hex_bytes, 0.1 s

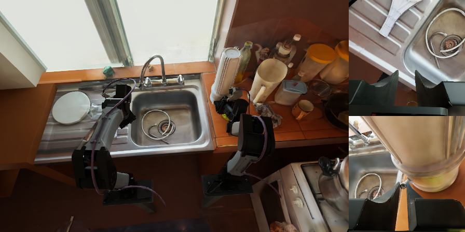R 211 825 584, -31 22 93, 91 34 23, 12. L -251 782 434, -29 89 35, 78 1 63, 30. Camera 1085, -2 86 52, 100 2 0

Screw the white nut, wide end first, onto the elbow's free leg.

7F880080C800800800FFF800800800800800800A37
